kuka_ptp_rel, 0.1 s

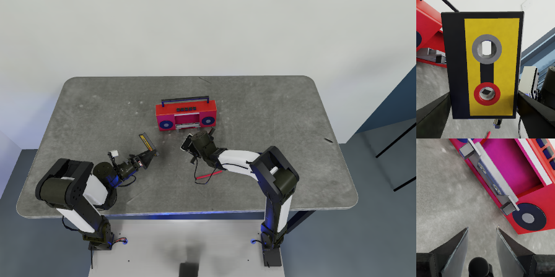R joints 43 103 56 8 21 -31, 390 -32 86, 75 23 -62, 62 -54 57, 27. L joints -9 92 5 88 38 -50, 291 147 151, 69 -72 -1, -46 -44 77, 64. Camera -199 -42 981, 56 -3 -83, -1 -100 3

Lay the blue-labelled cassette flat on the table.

R: PTP_REL {A1 -0.11, A2 0.81, A3 3.57, A4 -4.93, A5 -0.63, A6 -2.82}
R: GRIP(26.9)
L: GRIP(23.1)
